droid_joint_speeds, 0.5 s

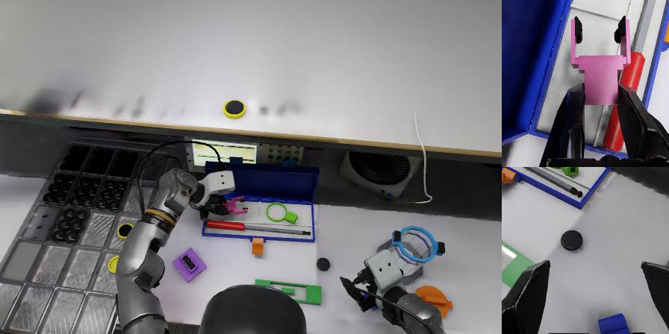R joints 10 -52 -30 -44 47 65 31, 242 -198 93, 64 39 -66, 55 -84 3, 69. L joints -73 42 -49 42 -16 29 -73, 384 107 58, 17 -55 -82, -95 -31 1, 22. Camera -23 10 820, 57 5 -82, 10 -99 1

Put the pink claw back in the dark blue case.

[0.46, 0.83, -0.32, 0.80, -0.44, -1.28, 0.39, 0.14, 0.01, 0.01, 0.00, -0.03, 0.00, 0.03, 0.01, 1.00]
